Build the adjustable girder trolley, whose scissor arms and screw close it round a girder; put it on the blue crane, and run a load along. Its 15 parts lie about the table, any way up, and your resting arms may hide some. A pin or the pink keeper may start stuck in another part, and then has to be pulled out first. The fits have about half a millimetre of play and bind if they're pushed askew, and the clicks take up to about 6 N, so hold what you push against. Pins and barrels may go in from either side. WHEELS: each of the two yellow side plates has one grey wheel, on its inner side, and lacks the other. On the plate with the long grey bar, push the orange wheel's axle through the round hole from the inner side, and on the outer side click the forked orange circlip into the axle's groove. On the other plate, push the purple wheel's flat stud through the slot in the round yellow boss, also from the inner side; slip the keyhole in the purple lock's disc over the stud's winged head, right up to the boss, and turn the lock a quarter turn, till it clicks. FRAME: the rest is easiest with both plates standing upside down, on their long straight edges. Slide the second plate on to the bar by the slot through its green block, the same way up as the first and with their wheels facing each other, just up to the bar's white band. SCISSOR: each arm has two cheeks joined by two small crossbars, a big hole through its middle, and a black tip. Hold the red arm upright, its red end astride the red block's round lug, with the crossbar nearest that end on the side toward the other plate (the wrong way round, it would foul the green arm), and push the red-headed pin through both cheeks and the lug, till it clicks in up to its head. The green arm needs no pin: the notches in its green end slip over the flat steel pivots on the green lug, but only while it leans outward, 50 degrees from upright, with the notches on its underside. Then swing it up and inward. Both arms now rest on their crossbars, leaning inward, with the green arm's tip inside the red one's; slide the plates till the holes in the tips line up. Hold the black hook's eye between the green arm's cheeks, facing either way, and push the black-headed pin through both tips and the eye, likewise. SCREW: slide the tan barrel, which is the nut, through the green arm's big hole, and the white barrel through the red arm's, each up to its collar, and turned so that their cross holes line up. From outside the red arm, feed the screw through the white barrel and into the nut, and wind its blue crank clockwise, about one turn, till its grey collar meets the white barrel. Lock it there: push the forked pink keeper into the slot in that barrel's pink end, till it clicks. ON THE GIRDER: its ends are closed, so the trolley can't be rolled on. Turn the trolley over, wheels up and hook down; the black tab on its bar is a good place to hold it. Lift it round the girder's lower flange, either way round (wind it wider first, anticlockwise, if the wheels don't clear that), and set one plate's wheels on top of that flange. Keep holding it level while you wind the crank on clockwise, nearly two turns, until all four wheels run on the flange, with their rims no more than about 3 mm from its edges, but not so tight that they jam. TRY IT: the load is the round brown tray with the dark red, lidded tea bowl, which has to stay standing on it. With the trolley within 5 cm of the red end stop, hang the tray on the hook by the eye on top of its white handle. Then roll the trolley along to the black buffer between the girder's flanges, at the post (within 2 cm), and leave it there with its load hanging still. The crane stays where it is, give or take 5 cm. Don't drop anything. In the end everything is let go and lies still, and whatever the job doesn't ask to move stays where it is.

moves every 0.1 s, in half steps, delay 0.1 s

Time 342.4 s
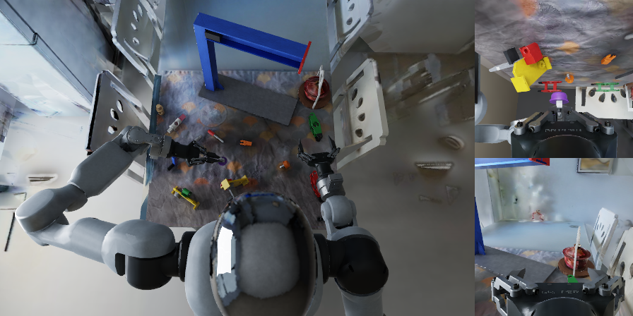C572 R562767361488528595599500512102e581743198 L483773337592535485514505599009e369708276

L536526502504520506492
L536526502502518506492
L546540502504522508492
L554534498504522506492
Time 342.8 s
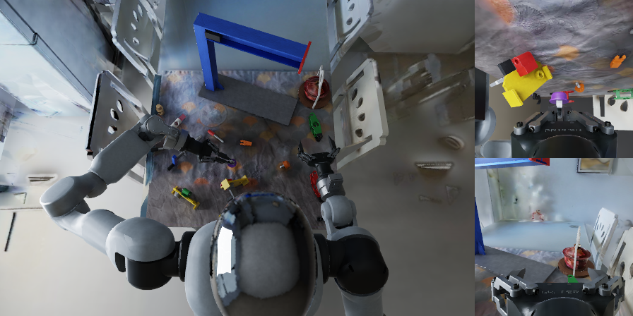C572 R562767361488528595599500512102e581743198 L492780336587541471530502595009e378717287

L546536500502520506492
L550540502502520506492
L554540502502518506492
L536528502500512506492
